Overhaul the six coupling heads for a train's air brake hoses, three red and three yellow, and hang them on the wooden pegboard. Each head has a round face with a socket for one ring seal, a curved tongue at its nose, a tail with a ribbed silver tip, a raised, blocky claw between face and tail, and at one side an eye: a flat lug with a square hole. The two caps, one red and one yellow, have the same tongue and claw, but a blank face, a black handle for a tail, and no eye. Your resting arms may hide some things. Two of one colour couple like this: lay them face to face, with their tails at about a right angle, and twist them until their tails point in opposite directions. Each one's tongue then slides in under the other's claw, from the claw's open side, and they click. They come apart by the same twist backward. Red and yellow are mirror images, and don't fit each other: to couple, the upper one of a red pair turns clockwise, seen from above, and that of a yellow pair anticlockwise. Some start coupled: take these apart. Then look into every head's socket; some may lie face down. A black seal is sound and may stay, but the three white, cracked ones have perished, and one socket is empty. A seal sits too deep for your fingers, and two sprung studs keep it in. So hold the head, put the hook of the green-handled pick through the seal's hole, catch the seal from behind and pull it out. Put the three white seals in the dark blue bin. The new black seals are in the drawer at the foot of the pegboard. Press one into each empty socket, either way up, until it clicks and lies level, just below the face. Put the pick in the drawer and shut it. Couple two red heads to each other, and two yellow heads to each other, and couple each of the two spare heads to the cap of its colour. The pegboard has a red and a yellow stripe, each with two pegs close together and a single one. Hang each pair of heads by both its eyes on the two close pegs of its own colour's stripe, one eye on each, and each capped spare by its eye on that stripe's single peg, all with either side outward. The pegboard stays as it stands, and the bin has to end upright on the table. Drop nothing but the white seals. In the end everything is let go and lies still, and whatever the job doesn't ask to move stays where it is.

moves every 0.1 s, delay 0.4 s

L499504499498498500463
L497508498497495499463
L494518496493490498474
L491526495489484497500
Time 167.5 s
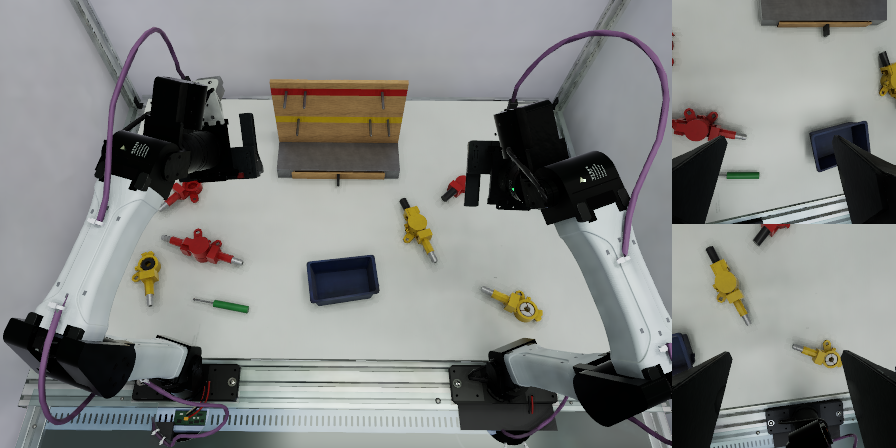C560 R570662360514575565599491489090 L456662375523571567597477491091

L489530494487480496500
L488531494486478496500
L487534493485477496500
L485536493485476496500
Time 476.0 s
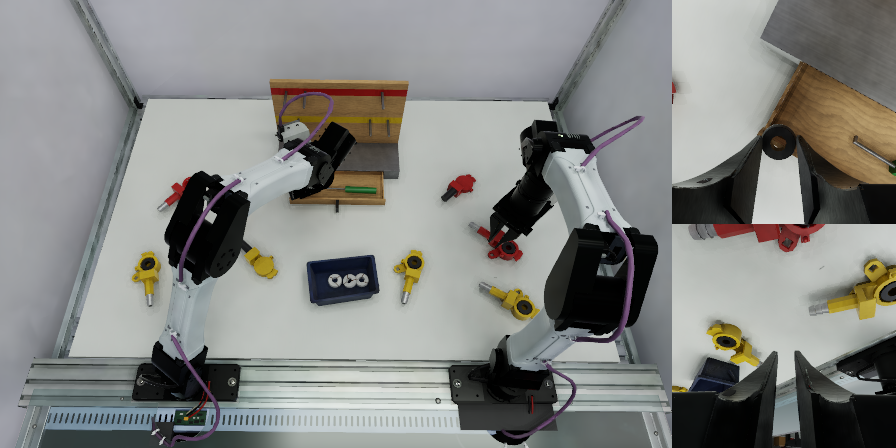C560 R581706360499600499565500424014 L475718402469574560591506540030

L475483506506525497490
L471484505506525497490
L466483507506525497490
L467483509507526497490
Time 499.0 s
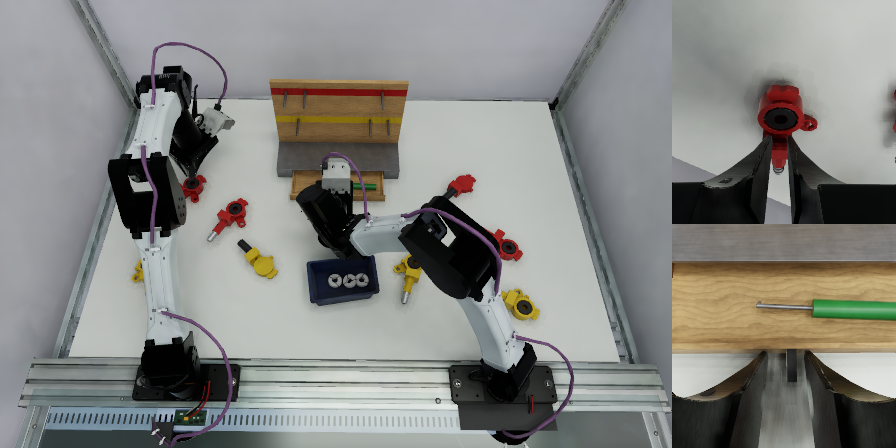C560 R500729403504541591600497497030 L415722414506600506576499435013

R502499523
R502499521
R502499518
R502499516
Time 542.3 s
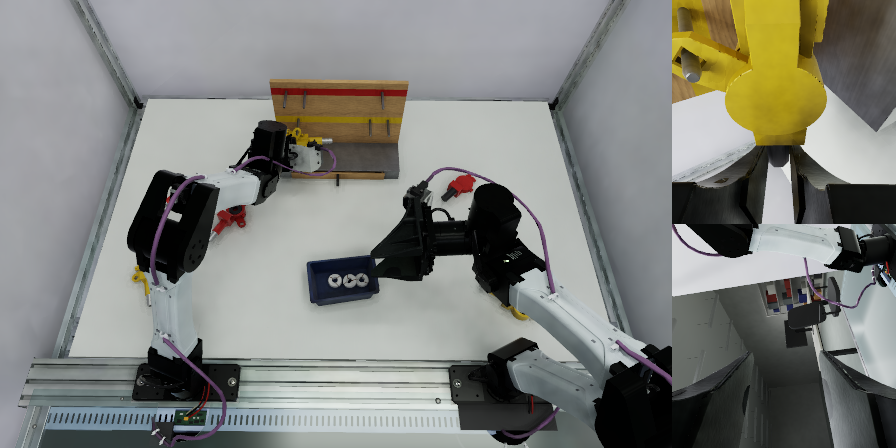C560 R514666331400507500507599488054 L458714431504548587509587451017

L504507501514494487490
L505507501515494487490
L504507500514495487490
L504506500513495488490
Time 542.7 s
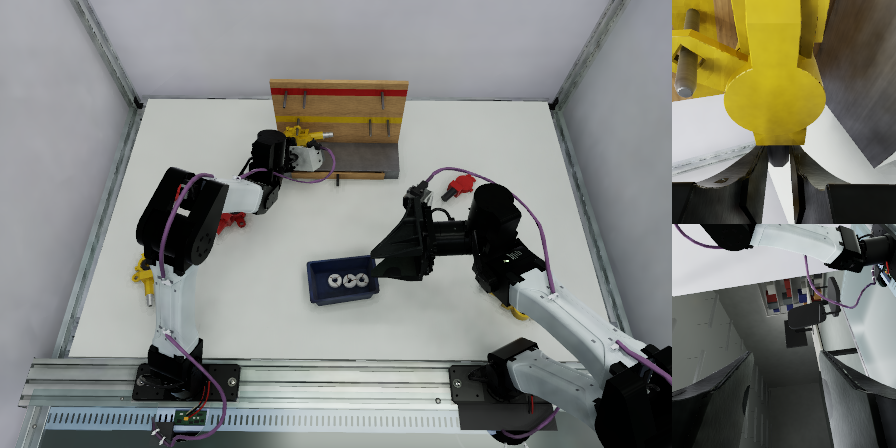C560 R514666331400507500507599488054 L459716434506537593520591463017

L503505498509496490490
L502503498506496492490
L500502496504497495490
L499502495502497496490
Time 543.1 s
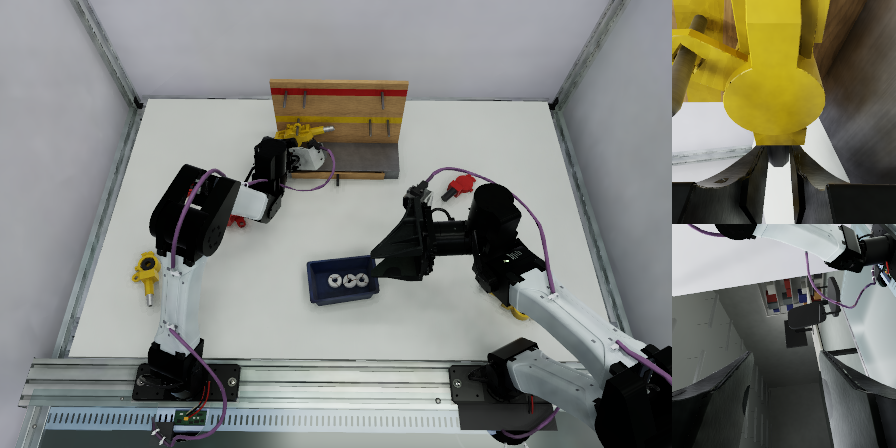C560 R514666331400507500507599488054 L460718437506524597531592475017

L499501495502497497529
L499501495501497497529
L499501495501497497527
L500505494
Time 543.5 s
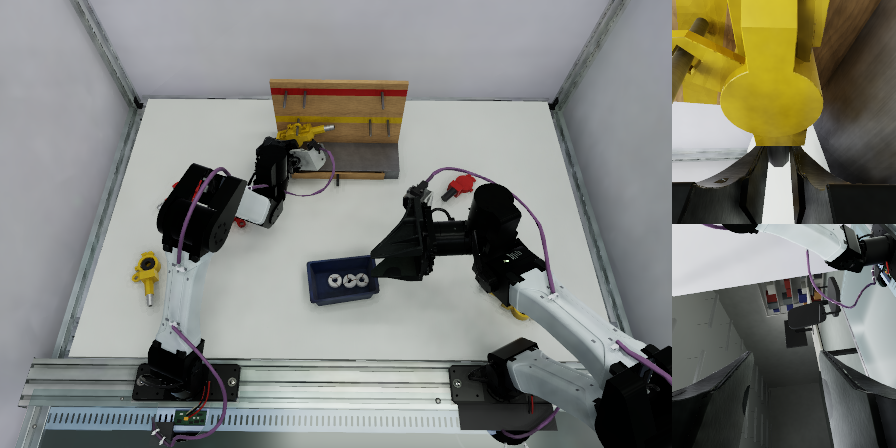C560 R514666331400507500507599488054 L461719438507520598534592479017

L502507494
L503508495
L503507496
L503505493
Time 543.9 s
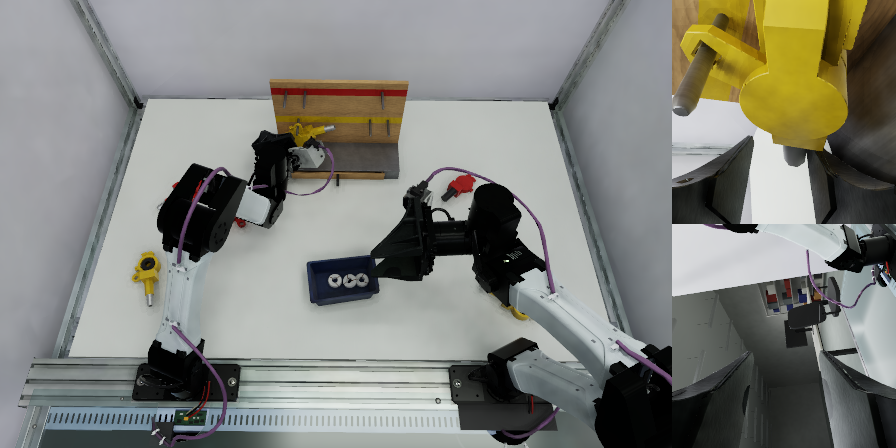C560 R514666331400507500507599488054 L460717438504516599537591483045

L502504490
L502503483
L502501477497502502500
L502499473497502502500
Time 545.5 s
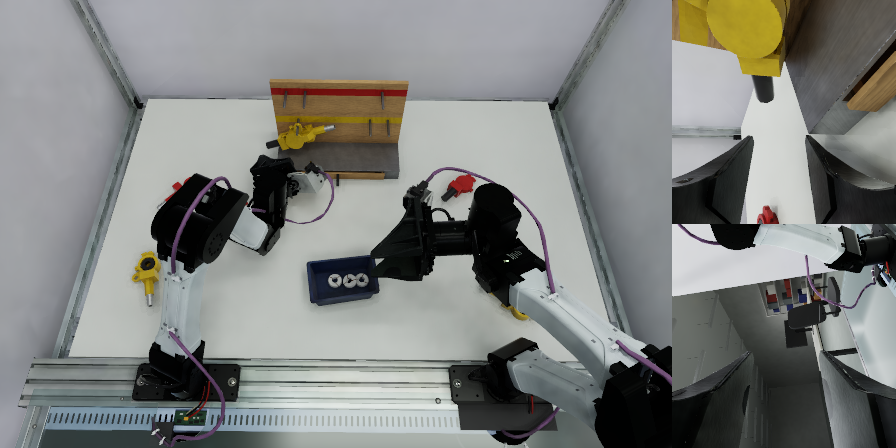C560 R514666331400507500507599488054 L460722421504521598536591479045

L500480503504499498500
L499481503504499499500
L500481503504500499500
L500483503504500499500
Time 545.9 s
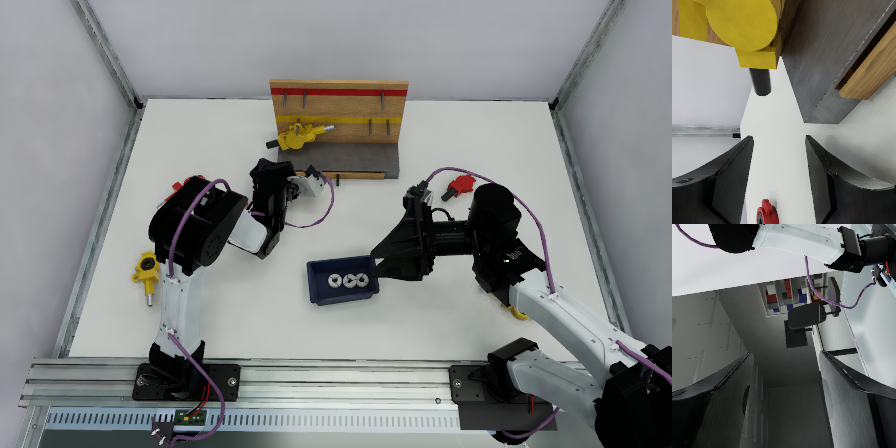C560 R514666331400507500507599488054 L460721420505522598536591478045

L500489502
L499496501
hold
hold
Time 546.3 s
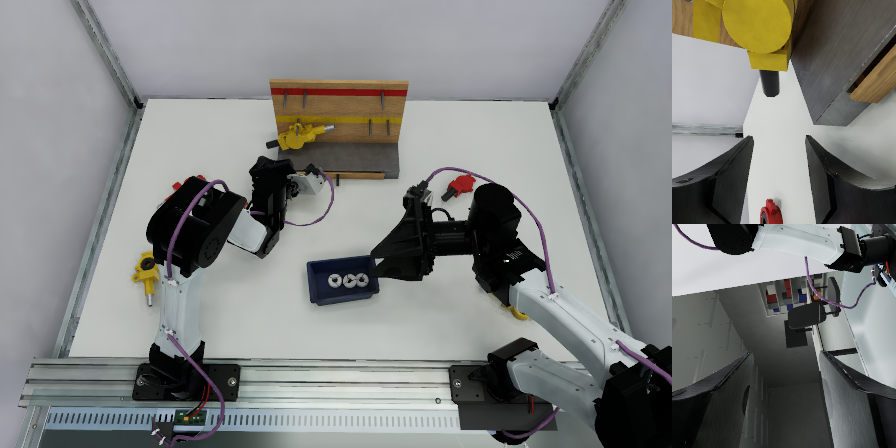C560 R514666331400507500507599488054 L460718420504519598537591480045

R503503500498502499500 L496498497498498499509
R506505501496504498500 L492496492496496497509
R514511502491509494500 L484492482492491493507
R522517502486513492500 L476492473487488490500
R527524504482518489500 L471496466482484488500
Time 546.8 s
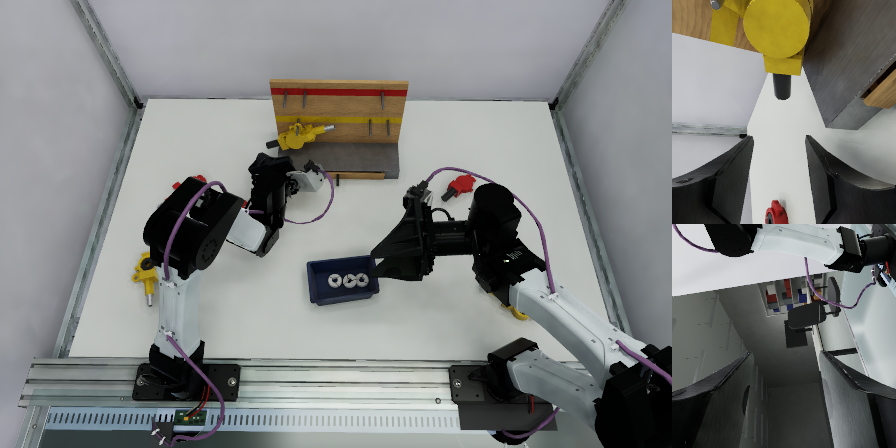C560 R514666331400507500507599488054 L460716420504518598538591482046

R529530505480519487500 L468502462479483487500
R528536504477519486500 L465511459476482487500
R529539504475519486500 L463519456473481487500
R529538503475519486500 L463524454472481487500
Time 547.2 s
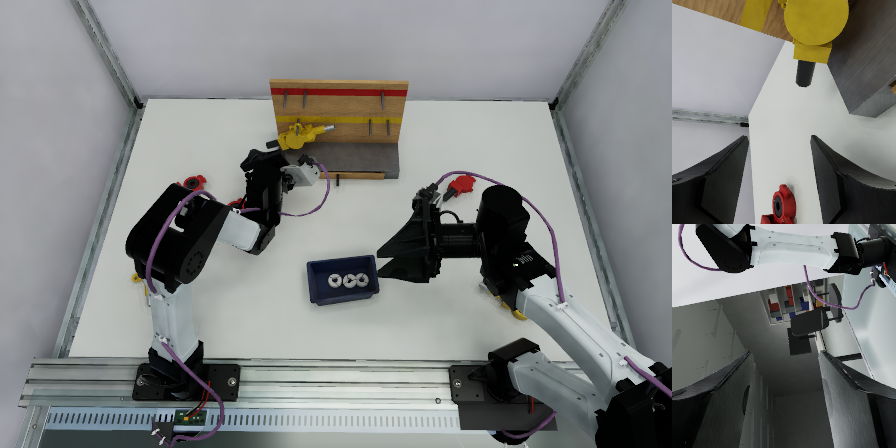C560 R518666331401510509508598482054 L456707416498521598547587482054

R529535501476518487500 L460523454472480487500
R529532500477518487500 L460518456473479487500
R529528499478518487500 L462512457475480487500
R529527498479518487500 L465512456475480486500
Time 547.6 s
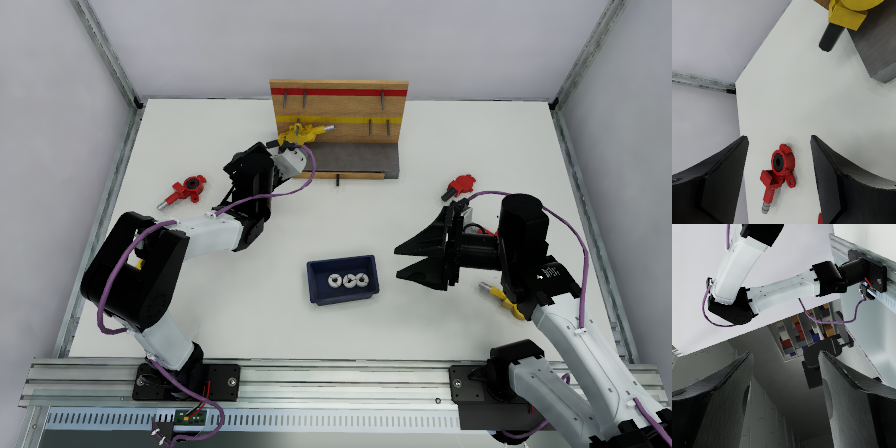C560 R526672333405522524513593465054 L450702407491534594560577478054

R529527497479517487500 L467514453475481486500
R530527496479517488500 L468516452475482485500
R530527496479517488500 L470517451475482485500
R529526495479517488500 L470517451475482484500
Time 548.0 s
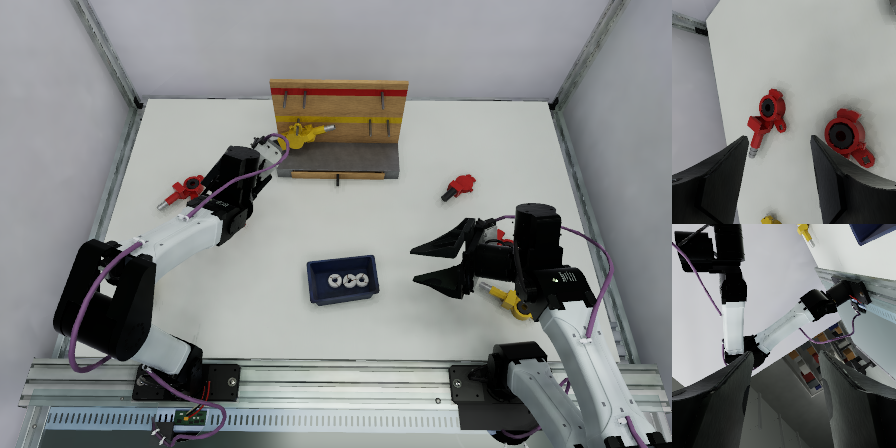C560 R534680336415539536514582445054 L439703396480553583574564477054

R528526494478517488500 L472516452475482484500
R528526495478518488500 L474517452476483483500
R529526495478518489500 L475517451476483483500
R529526495478519489500 L477518450476483482500
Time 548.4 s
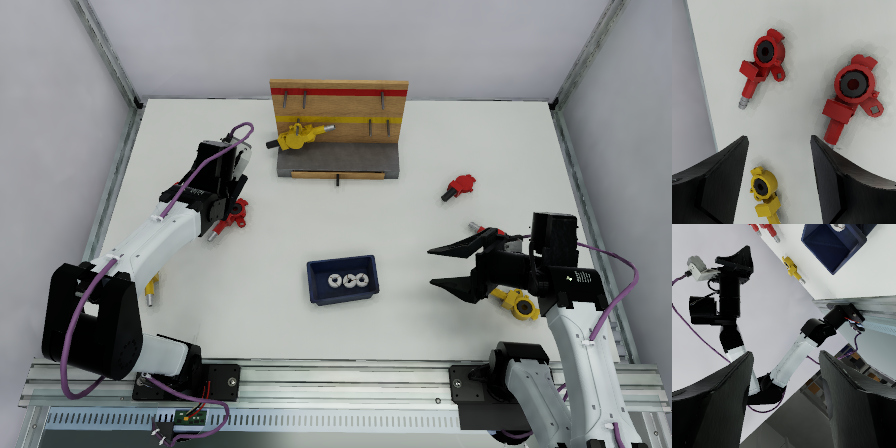C560 R543686337428554544511571430054 L429703386475569568585549482054

R530525496478519489500 L478517451477483482500
R530525496478520489500 L479517452477484482500
R530524496478521489500 L481518452477484482500
R531524496478522489500 L482519453477485481500
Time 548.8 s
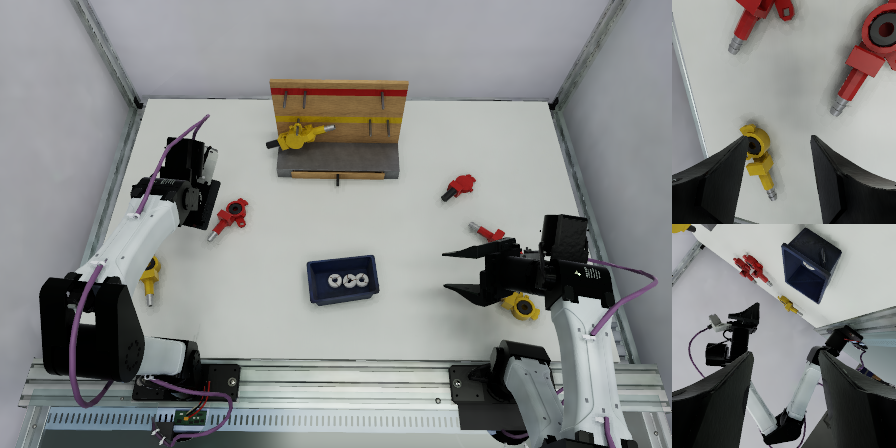C560 R553693338445570545504555417054 L418707373475584548594532492054

R531523496478522489500 L483522453476485481500
R532523496478522489500 L484523453476485481500
R532523496478523489500 L485522453477486480500
R533523495478523489500 L490517461480490483500
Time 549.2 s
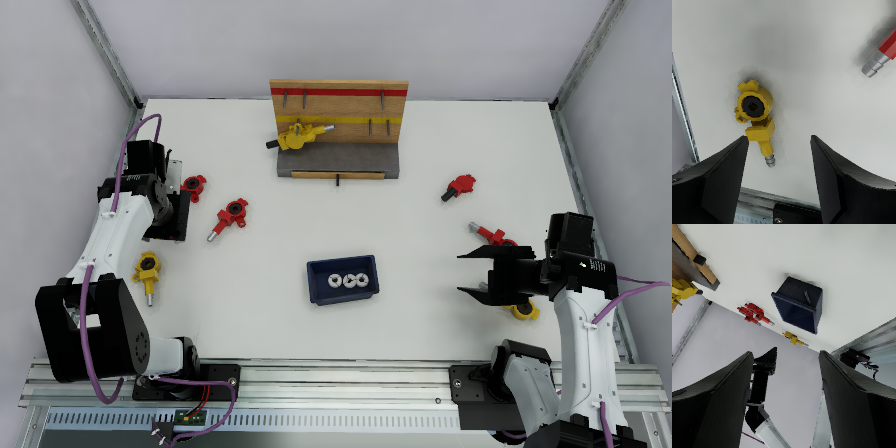C560 R561699339461583540494541409054 L408709362480593531598518507054

R533522495479523489500 L495512468484493485500
R533521495479523488500 L503507479488498488500
R531520494480522489500 L506504485491500491500
R525515493484518491500 L507502488492501492500
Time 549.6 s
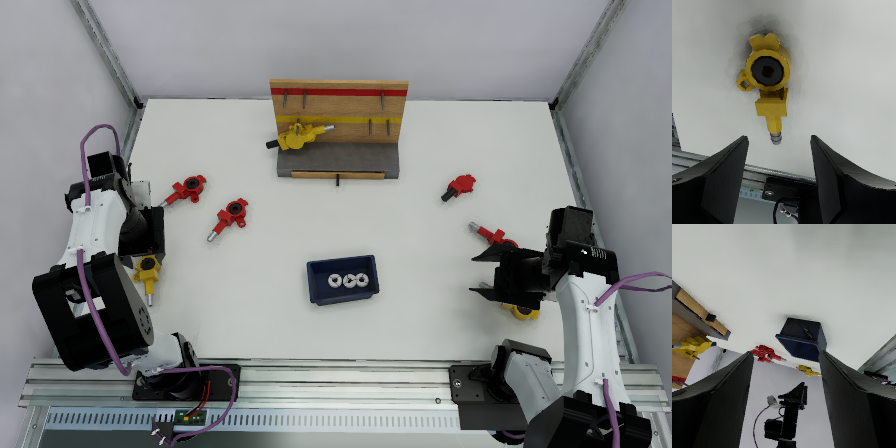C560 R569705340476592530480526405054 L400716351490599512597507524054

R522512493487516492500 L507502489493501493500
R519510493489514492500 L507502489493501493500
R517509494489513493500 L507503489493500493500
R516508494490512494500 L506502489493500494500
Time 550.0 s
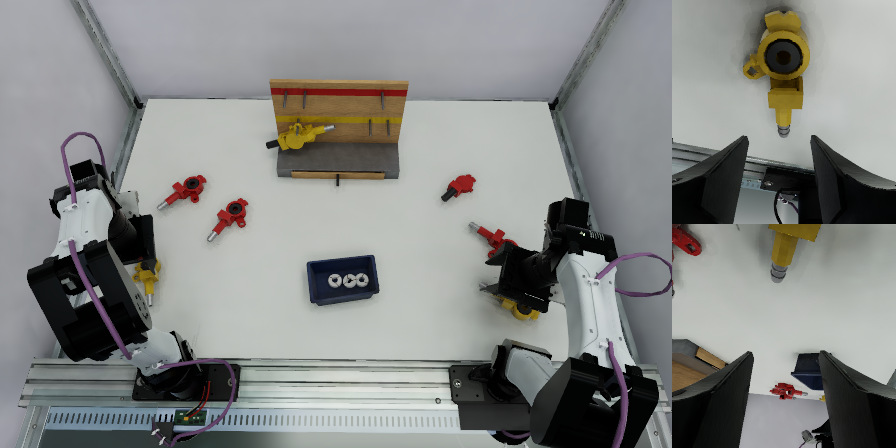C560 R576711341488598517467512407054 L399717349494599508597504526054

R514507494491511495500 L505501491495500496500
R511505493493508496500 L504500494497500498500
R510505493493508496500 L502499497
R511505493492508496500
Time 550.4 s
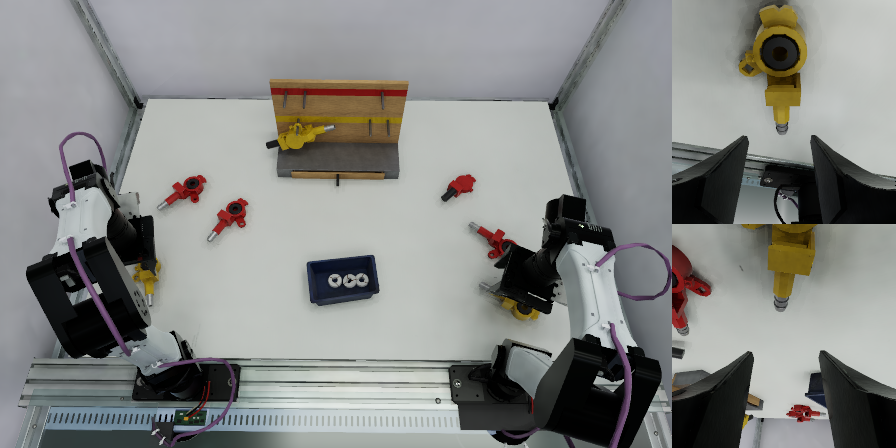C560 R581714341496600509456506410054 L399717348498600504597501525054

R511505493492508496500
R509504492493507496500
R507502492495505497500
R505501491495504498500
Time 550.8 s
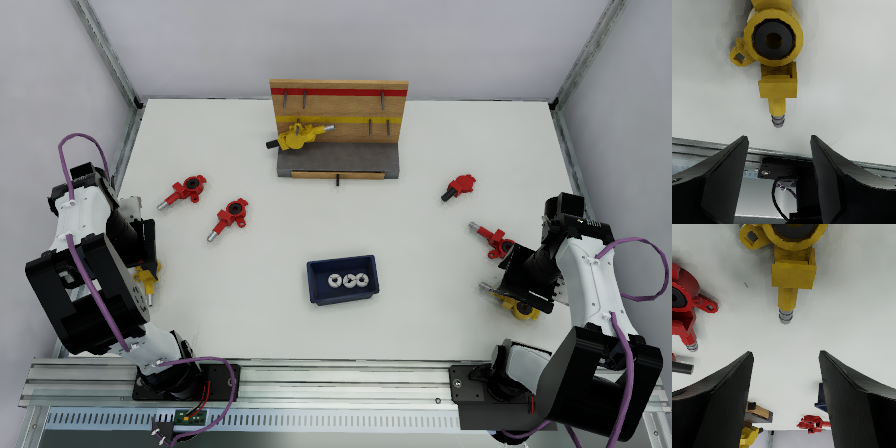C560 R583716342499600506452504412054 L401717346500600501597499525054

R504501491496503498500
R504501491495503498500
R504501491495503499500
R503501491496503499500
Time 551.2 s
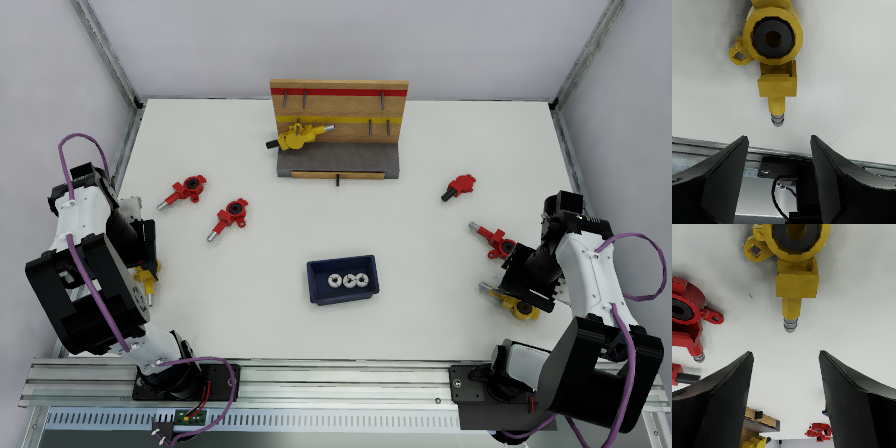C560 R584716342501600503450503414054 L401717346500600501597499525054

R501501492496502500500
R500501493497501500500
R499500495
R499500497
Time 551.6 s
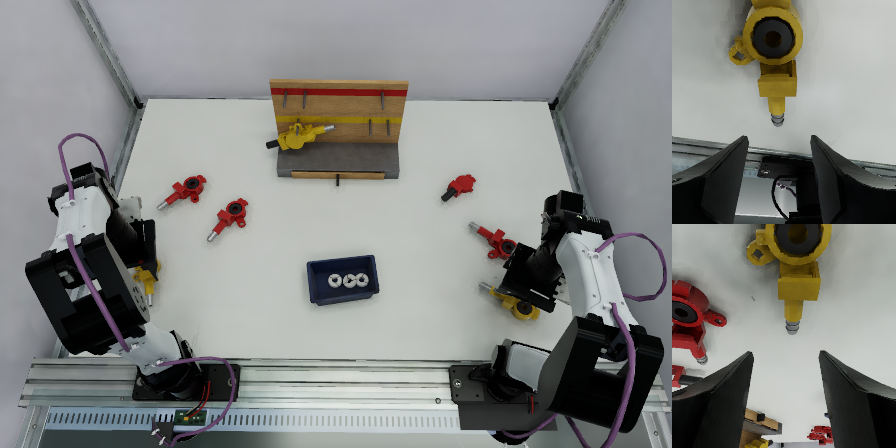C560 R586716342503600503448504414054 L401717346500600501597499525054

hold
hold
hold
hold
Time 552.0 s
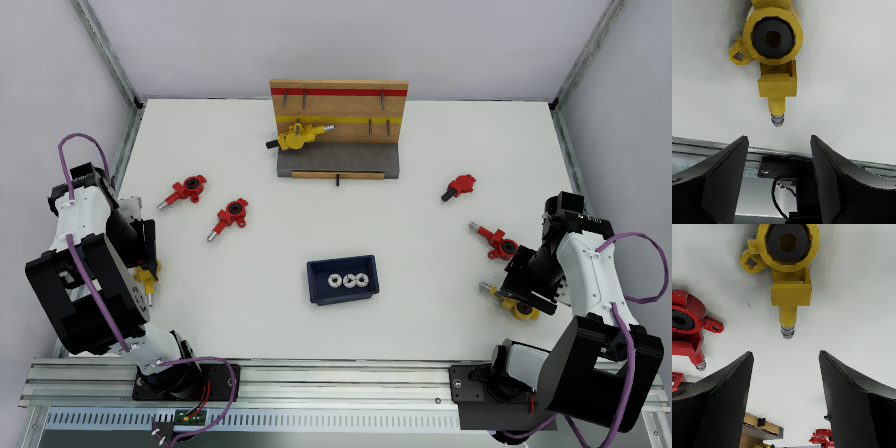C560 R586717340503600500447501415054 L401717346500600501597499525054

R499505502 L500505498
R497511503 L500510496
R495521504500501500500 L500519493
R494529503 L501526489
R493531502 L501527487
R495528503 L500524491
R497523504 L499520495
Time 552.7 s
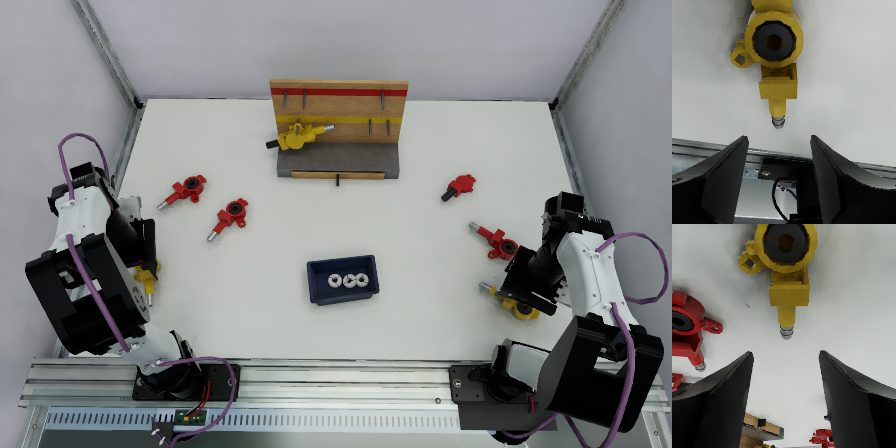C560 R586717341503600500447502416054 L400718346500600502597500525054

R497521502 L499519496
R497518501 L500517495
R497517500 L500517494
R497517499 L501517493
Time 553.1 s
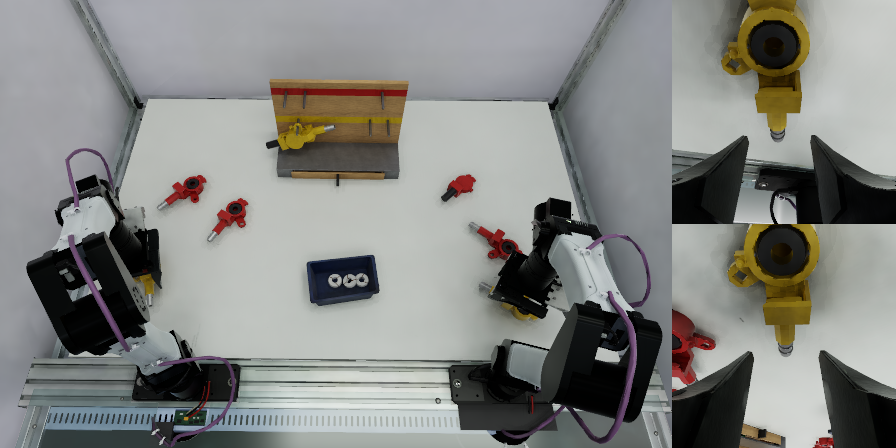C560 R584724341502600498446500416054 L401724344500600501597499526054

R497518498 L502518492
R497516497 L502517492497501498500
R497514497 L502515491497501498500
R497512497 L502514492497501498500
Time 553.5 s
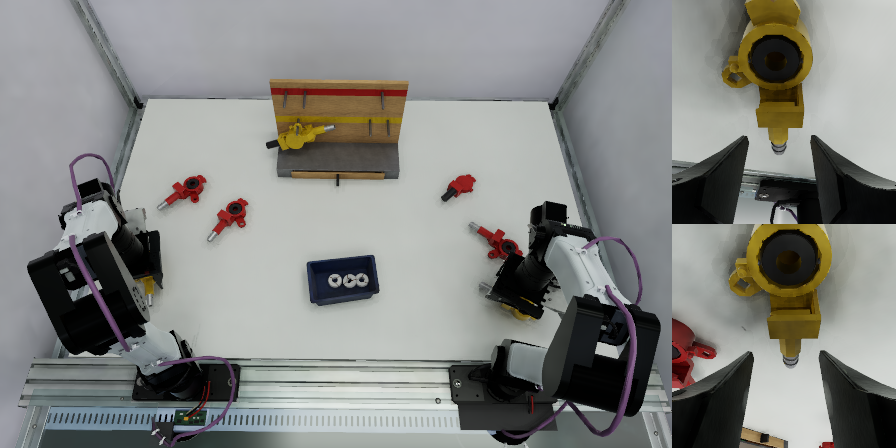C560 R584728342503600500445501416054 L400727345499600504597500526054

R496511496 L503513491497501498500
R496510496 L504512491497501498500
R496509495 L504511491497501498500
R496509495 L504510491497501498500
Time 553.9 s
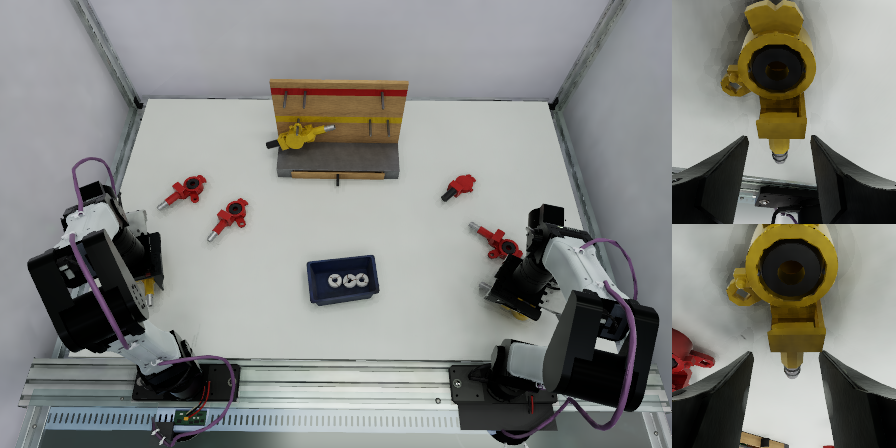C560 R585730342503600500445502416054 L400729345499600504597500526054

R496508494 L504510491497501498500
R497507495 L504509491497501498500
R499504498 L503508492497501498500
L502505496
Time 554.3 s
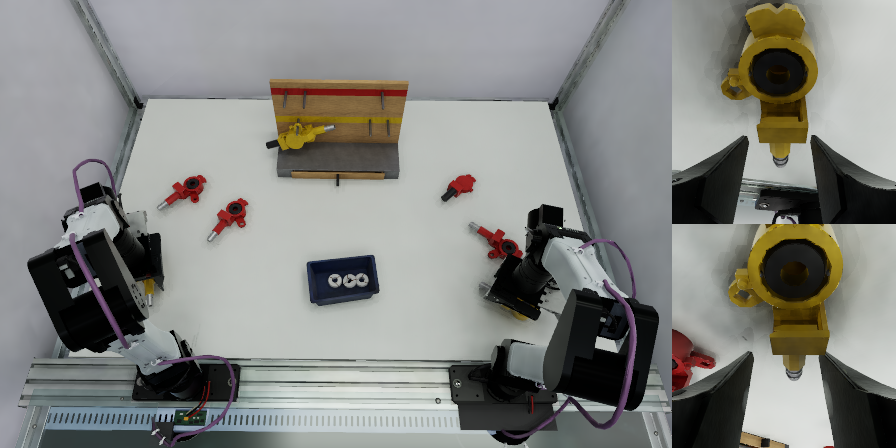C560 R584730342503600501445502416054 L400729345498600505597500526054

L501502498
hold
hold
hold
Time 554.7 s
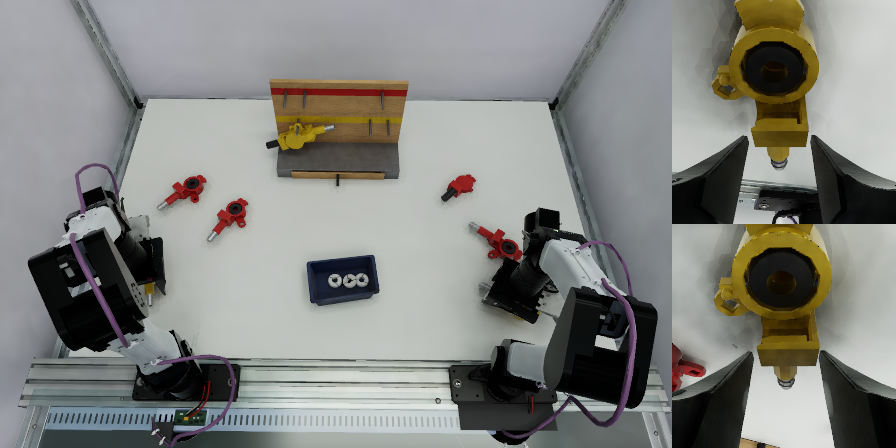C560 R584732341503600499446501416054 L400731343500600502597500525054

hold
R500500499499500500460 L500500500500500500460
R499500499499500500460 L500500500500500500460
R499500499499500500460 L500500500500500500460
R500499499499500500484 L500500500500499500484
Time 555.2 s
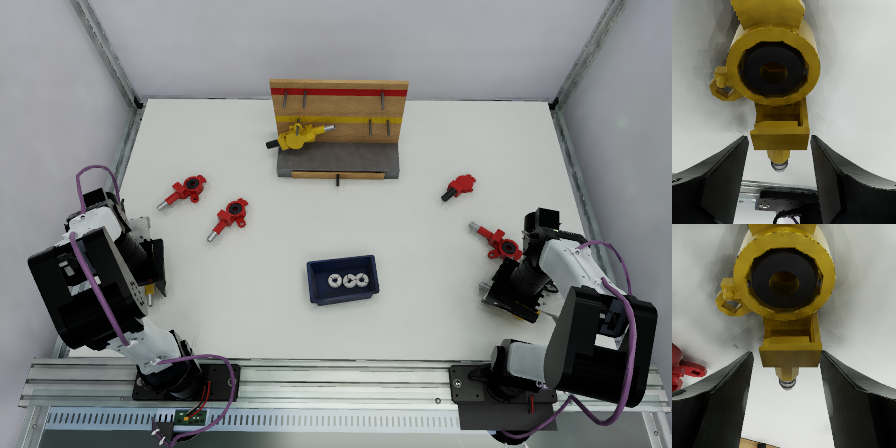C560 R584732342503600499446501416054 L401732343500600502597500525054

R500499499499501500485 L500500500500500500484
R500499500499501500485 L500500500500500500484
R500493501 L500493500
R500487500 L500487500
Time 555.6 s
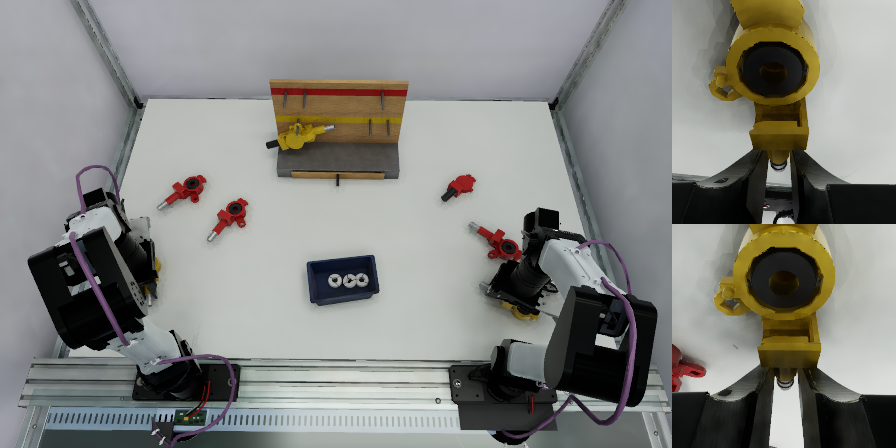C560 R584732341503600499446501416017 L401732343500600502597500525017

R498474500501499500490 L502475502502501500490
R497462502504497500490 L504462503503502500490
R492459504510492501490 L511459509509507499490
R486463501514488503490 L519462512514512498490
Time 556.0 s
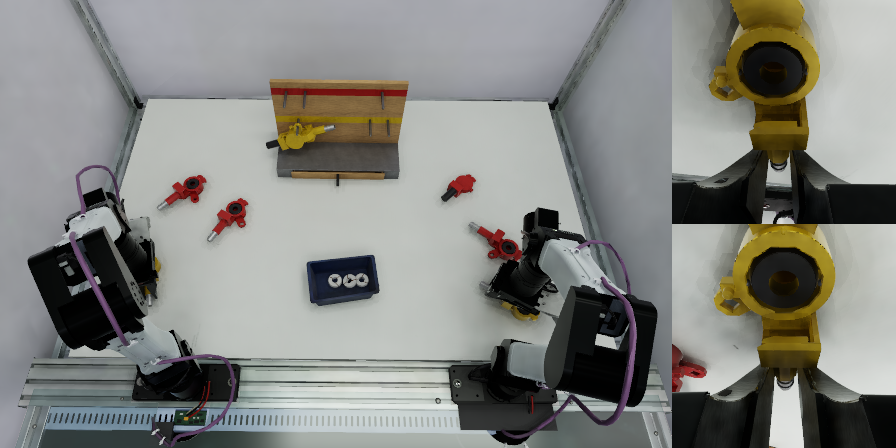C560 R583732341503600498446499416017 L401732343500600502597500525017

R478472495515483505490 L529472511517516497490
R473477494517480507490 L536478512518519496490
R470481493517477508490 L539483512518521495490
R469484492517476508490 L539485512519521494490
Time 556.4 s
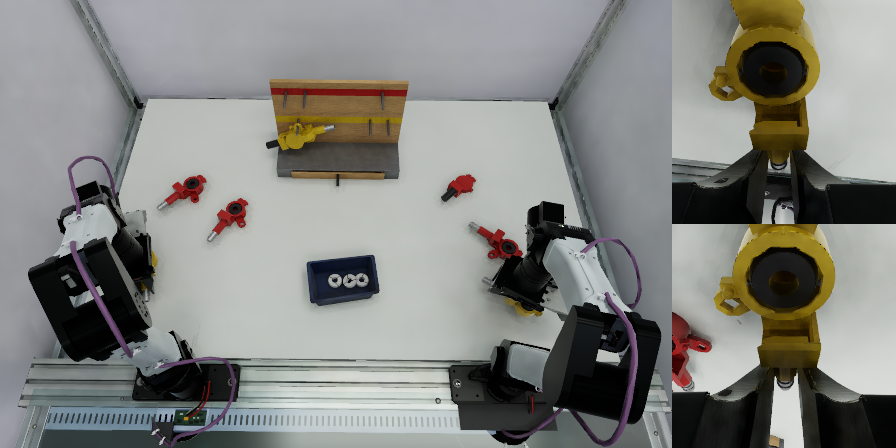C560 R583723341504600504449505414017 L402723344500600508597498522017

R469484493518476508490 L537484516520521495490
R468484494519475508490 L537484518522521495490
R468483494519475508490 L537482521523521495490
R468483495519475508490 L536482522524521495490
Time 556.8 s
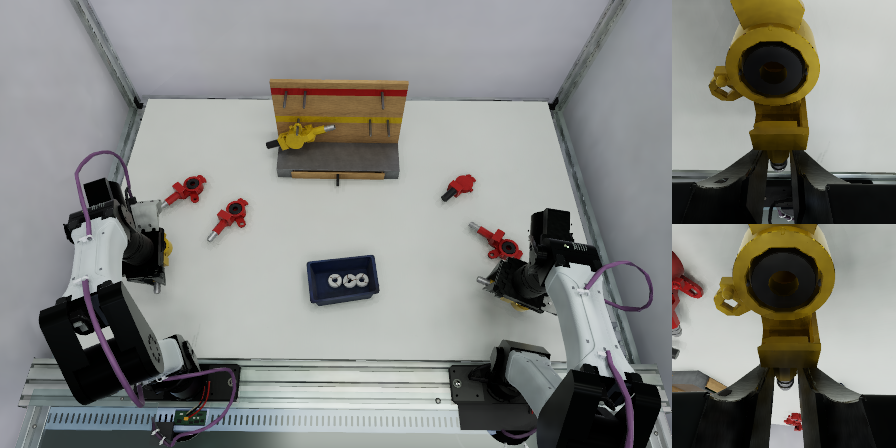C560 R576717339498598521464518409017 L412717346506597524600493504017

R468482495520475508490 L537481522524521495490
R468481495521475508490 L537480523525521495490
R467480495521475508490 L538479524525522495490
R467479496522474508490 L538479524526522495490
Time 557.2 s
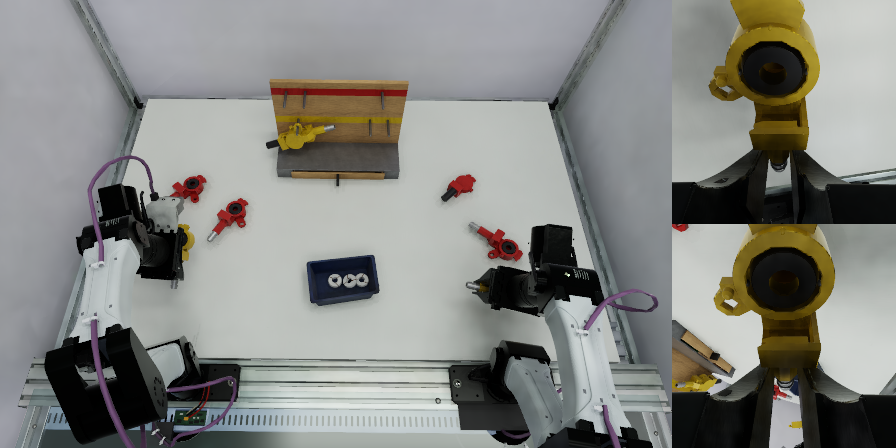C560 R569712336488592536481534408017 L422714348516591539598489484017

R467478497522474508490 L538478524526522495490
R468477498524475508490 L539477524527522495490
R467475499525475508490 L539474525527522494490
R467473500527475508490 L540472525528522494490
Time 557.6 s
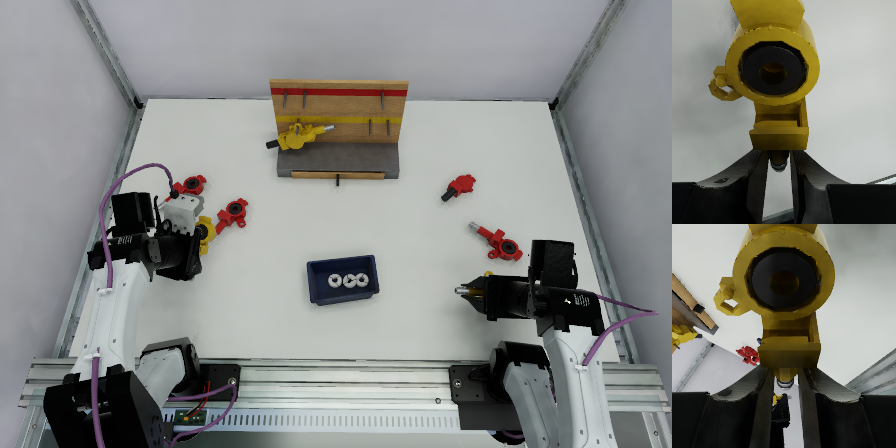C560 R562709334476585546495546412017 L430711351527582550594490466017

R467472500527474508490 L540471525528522494490
R468471501528475508490 L540470524529522494490
R469470500528475508490 L541469524529522494490
R468468500529475509490 L541468523530522494490
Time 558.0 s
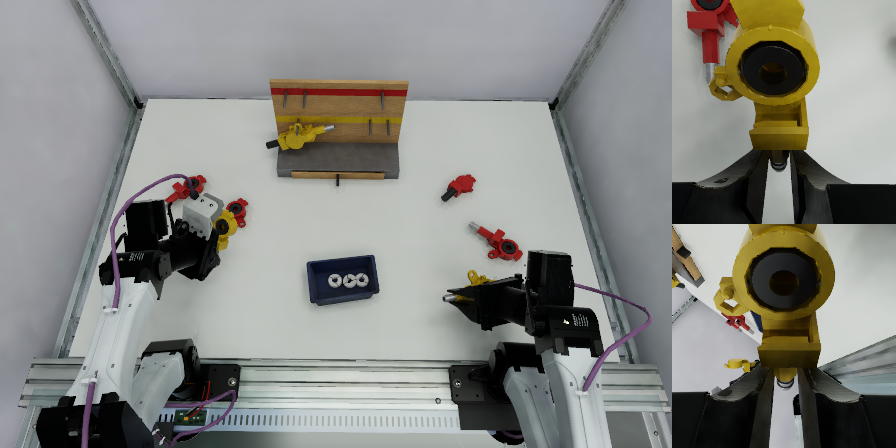C560 R553705330459575552512561422017 L441708355542569559584495445017

R468467500529475509490 L542466523530522494490
R468466499530475509490 L542465522531522494490
R469465499530475509490 L541464522531522493490
R469464498531476510490 L542463521531523493490
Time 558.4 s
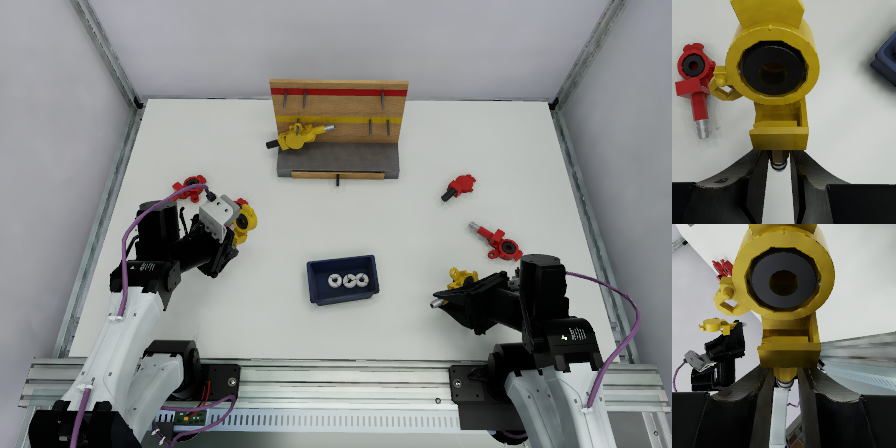C560 R546702328444563554523574437017 L451705358557555561572504430017

R469463498532476510490 L542463519531523493490
R469463497532476511490 L543460518532523493490
R469461496532476511490 L543460516532523493490
R470461496532476512490 L542460515532523493490
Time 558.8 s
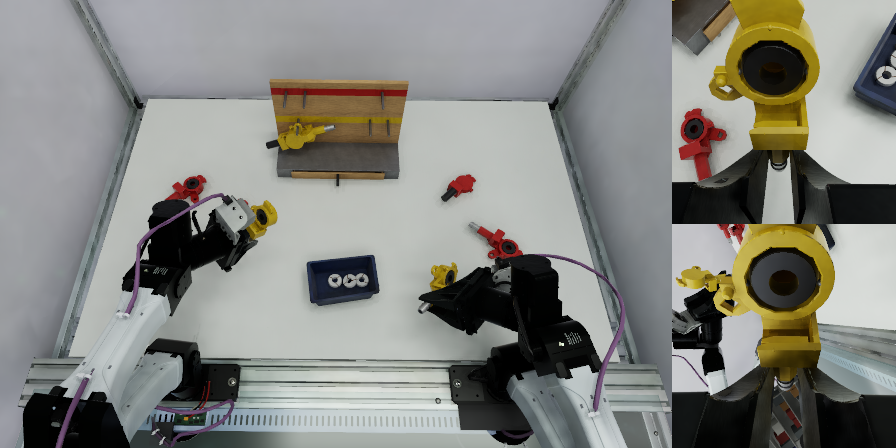C560 R538698326430551550529584455017 L461702363570540559558515420017

R470461495532475511490 L542460514533523493490
R470461494533475512490 L542459512533523492490
R471460493534475512490 L542457511534523492490
R471460491534475513490 L542454510534523491490
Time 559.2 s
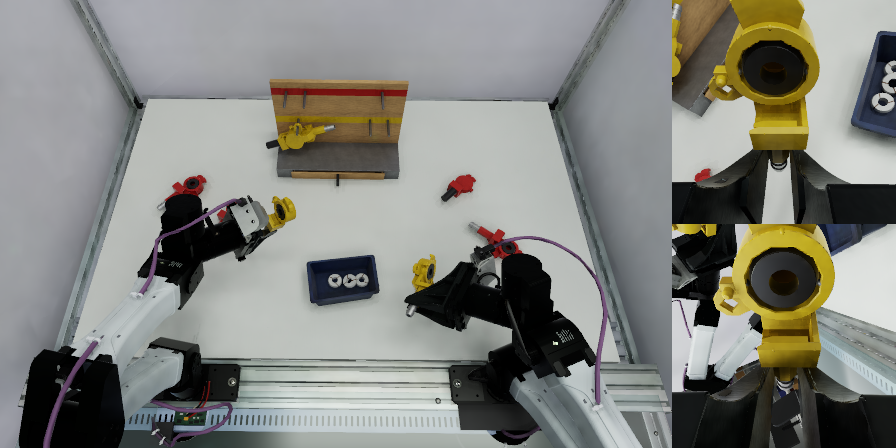C560 R530693324418538543531592477017 L471698367582526550543529415017

R472460490534475514490 L542451511535523491490
R472460489534475514490 L542447512536523491490
R473459488535475515490 L541448511536523491490
R474457487535475515490 L541451509535523491490
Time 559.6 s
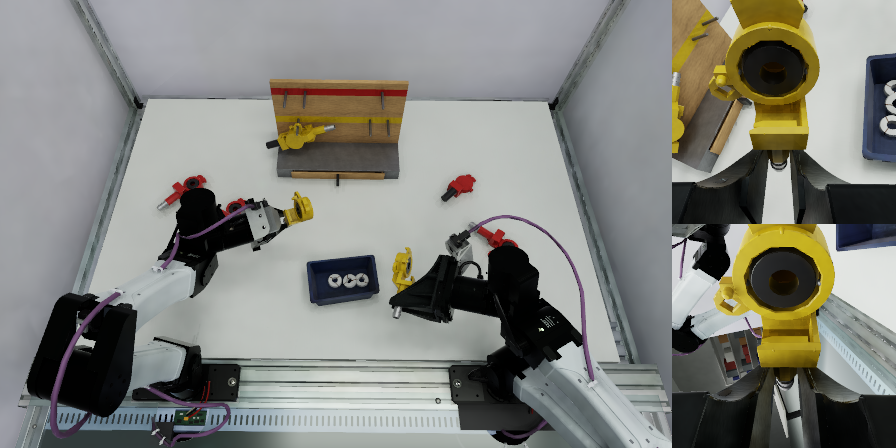C560 R522689322408527530528596499017 L481697370592515537528542414017

R474456491534478516490 L539457503531520492490
R476454495532482516490 L536463498526516493490
R481454498528486516490 L528468495521512494490
R484458501524490515490 L523472493516508495490
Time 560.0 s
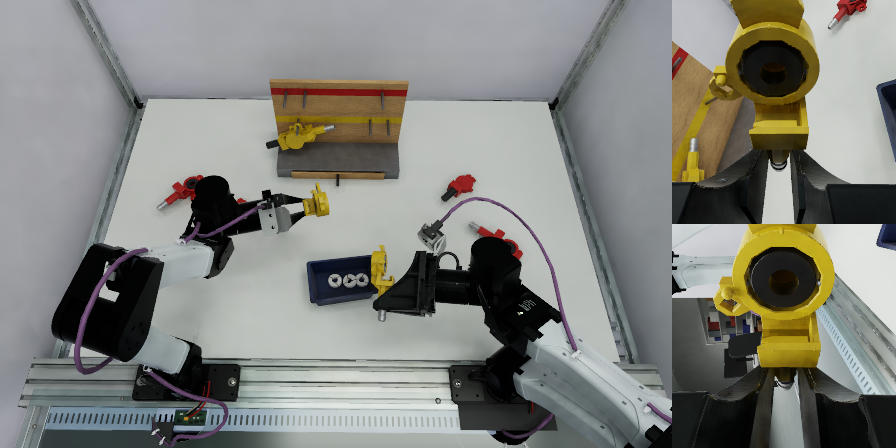C560 R515687320403520513522596519017 L492690375598502519514560422017

R486461503521493514490 L519477494512504496490
R486465504518494512490 L518480494509502496490
R488467504517495511490 L517481495508501496490
R489467505516496511490 L514481498507500496490
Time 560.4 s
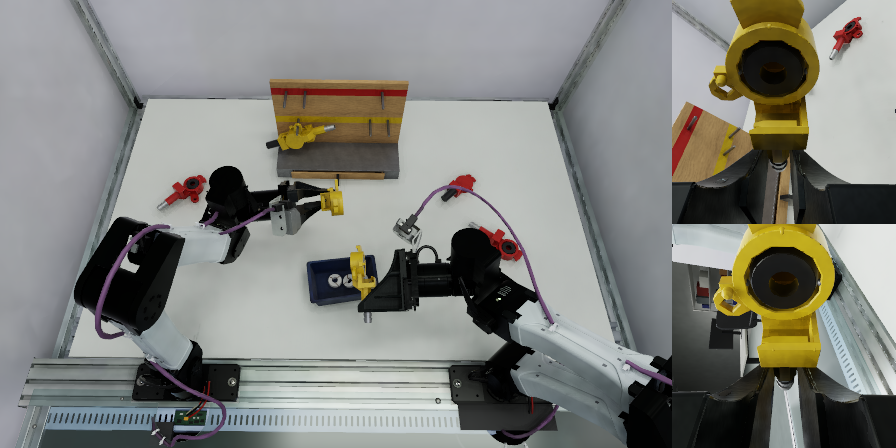C560 R509685320401515503515594531017 L500685374600496506507572431017

R489467505516497511490 L513481500506499497490
R488468506515497511490 L513481500506499497490
R489468506515497511490 L513481500506499497490
R491468506515498511490 L511481501505498497490
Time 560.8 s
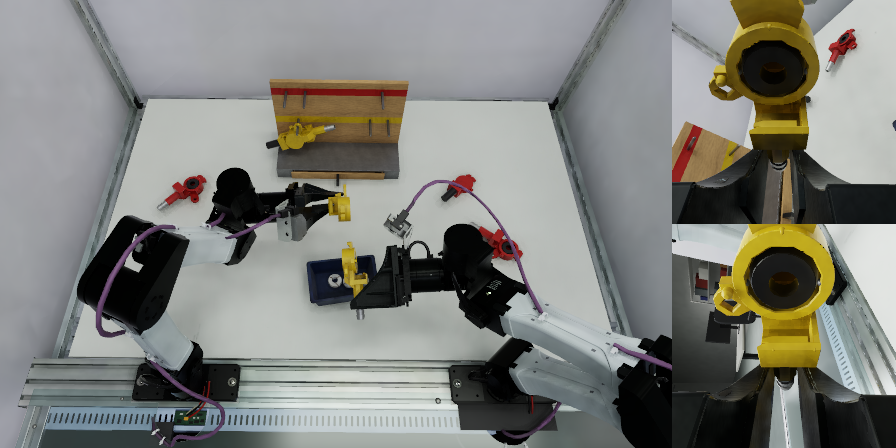C560 R506684321401513501513593534017 L504685371600496502504574432017

R494468504515498511490 L508481503505498497490
R495467503515498511490 L507481504505498497490
R496468503514498510490 L506480503505498496490
R496469503514498510490 L506480503505498496490
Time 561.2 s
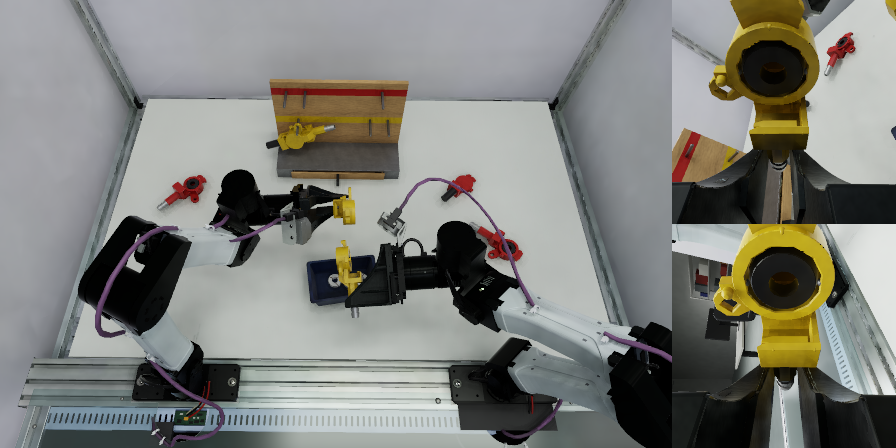C560 R504685321401513499512593535017 L505685370600496501504574433017

R497472502513498509490 L506480503505499496490
R498480500510498507490 L505481502505499497490
R500488499506499505490 L503484502505499497490
R501493498503499503490 L501489500503499498490
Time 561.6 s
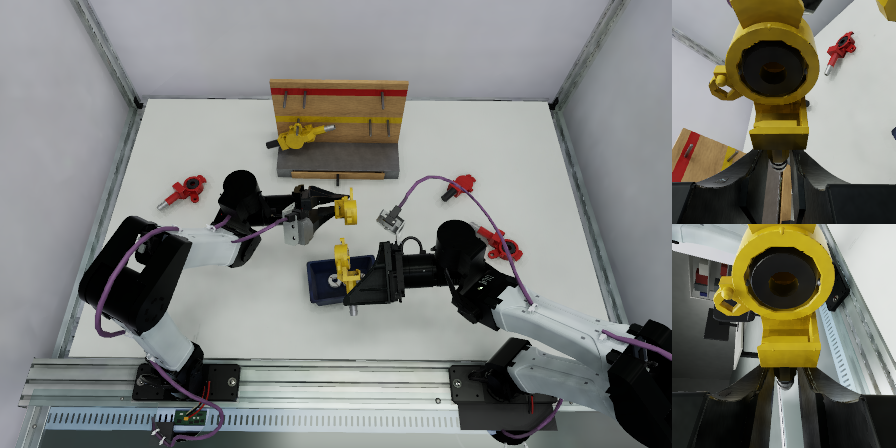C560 R503682322401510500509592539017 L506685370600496502504574433017

R501496498 L500495500
R501499498
hold
R500503500
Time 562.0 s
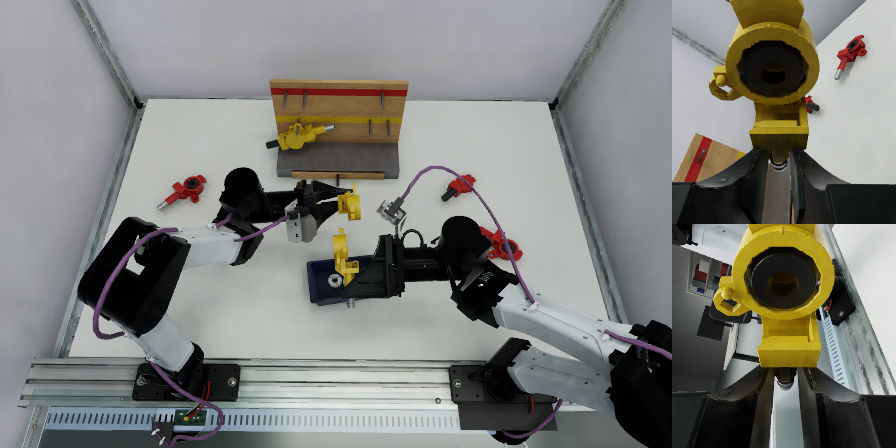C560 R502677323400504500504589546017 L507680371600493503507577436017

R500503500
R500503500
R500503500
R500502500
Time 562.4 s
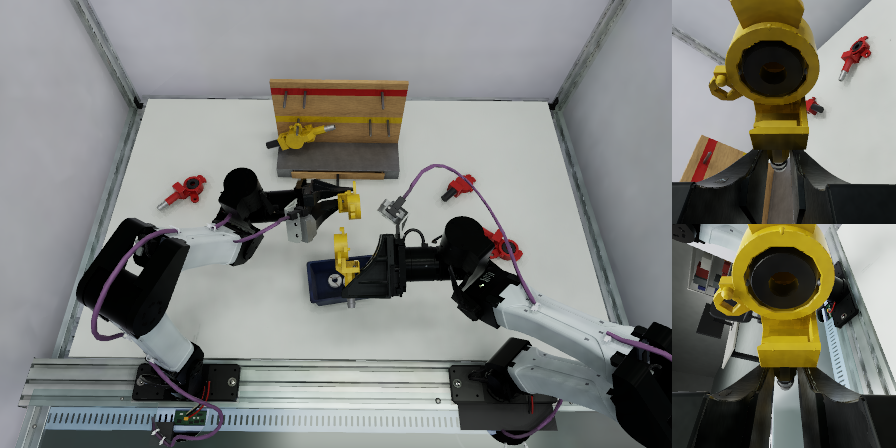C560 R502676322400503499502588547017 L507680371600493503507577437017

R500503500
R500502500
R500502500
R499503503 L500501497
R498503506500500499490 L501501494
R497503511 L502500489
R497502514 L502500485
R497498513 L501502486
R499494513504500502490 L499508487
R499493512504500503490 L499512489497499502490
R499494513504500503490 L499514488496499502490
R499494511504500503490 L499512490497499502490
